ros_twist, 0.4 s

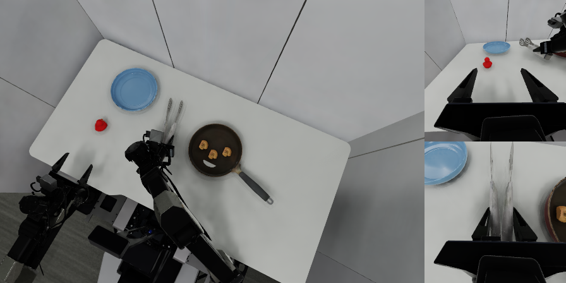R 354 101 37, 81 17 -56, 21 -98 2, 43. L 125 329 100, 100 -1 -7, -1 -100 -5, 97. Camera 230 -167 939, 20 10 -97, 43 -90 -1

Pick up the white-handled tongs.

right_twist: {linear: {x: 0.001, y: -0.002, z: -0.008}, angular: {x: 0.00, y: 0.00, z: 0.00}}
right_gripper: {position: 0.039}
left_twist: {linear: {x: 0.000, y: 0.000, z: 0.000}, angular: {x: 0.00, y: 0.00, z: 0.00}}
left_gripper: {position: 0.097}
